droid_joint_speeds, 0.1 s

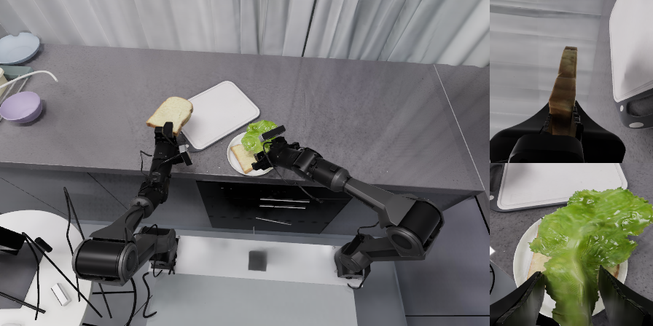R joints 49 80 -55 -16 24 28, 275 -12 87, 54 45 -71, 58 -81 -7, 54. L joints -1 61 -13 1 -42 87, 317 289 137, 100 3 0, 0 0 -100, 14. Camera -180 24 815, 49 3 -87, 7 -100 0

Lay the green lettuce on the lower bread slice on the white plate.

[0.07, -0.07, 0.07, -0.18, 0.06, 0.23, 0.47, 0.00, 0.00, 0.00, 0.00, 0.00, 0.00, 0.88]
